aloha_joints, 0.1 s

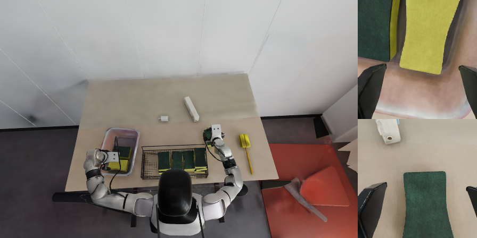R joints -47 -46 20 11 64 47 -17, 429 -177 84, 78 15 -61, 17 -99 -3, 79. L joints -33 92 -28 34 -9 -24 -80, 231 383 93, 14 -11 -98, -99 -7 -13, 70. Camera -82 -21 1110, 50 3 -86, 3 -100 -2
[-0.572, 1.602, -0.492, 0.591, -0.155, -0.423, -1.390, 0.87, -0.814, -0.806, 0.343, 0.198, 1.116, 0.827, -0.291, 0.98]

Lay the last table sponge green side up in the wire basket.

[-0.572, 1.602, -0.492, 0.591, -0.155, -0.423, -1.390, 0.86, -0.825, -0.802, 0.358, 0.218, 1.099, 0.824, -0.283, 1.00]
